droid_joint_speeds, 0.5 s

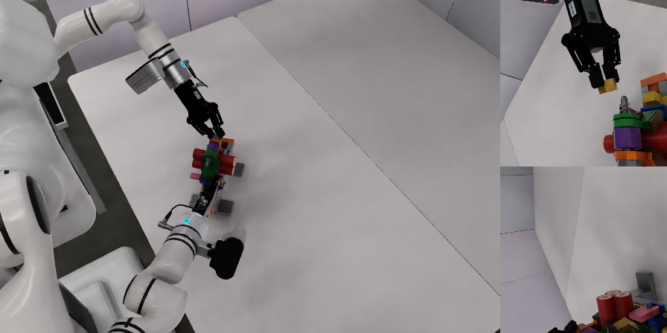R joints -8 90 -141 -104 36 -2 88, 307 -67 152, 65 65 -40, -40 -15 -90, 23. L joints -26 -110 86 82 111 79 -48, 368 45 163, 20 -72 -66, -50 50 -70, 22. Camera 115 -540 935, 29 50 -82, 86 -51 0

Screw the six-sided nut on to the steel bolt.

[0.16, 0.15, -0.51, 0.73, -0.02, -1.24, 0.47, 0.83, 0.00, 0.00, 0.00, 0.00, 0.00, 0.00, 0.00, 0.86]
